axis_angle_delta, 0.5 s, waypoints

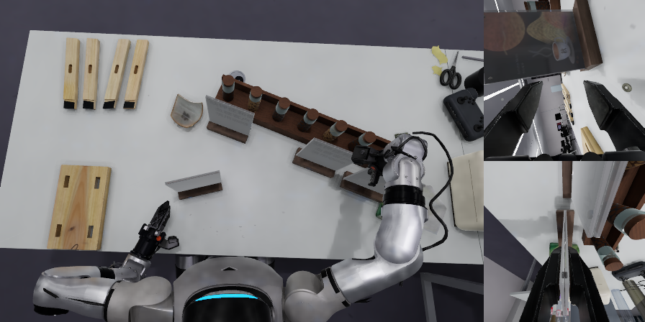R 265 -361 171, -7 -11 -99, 92 -39 -2, 6. L 192 161 78, 89 -40 -20, -16 14 -98, 55. Camera 155 2 849, 20 -5 -98, -2 -100 5

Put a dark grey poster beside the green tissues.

right position: 1.7 -0.2 -0.7; rotation: 0.36 -0.89 0.28 1.3; gripper: 0.0
left position: 0.0 0.0 0.0; rotation: -0.40 0.90 -0.20 0.1; gripper: 5.6
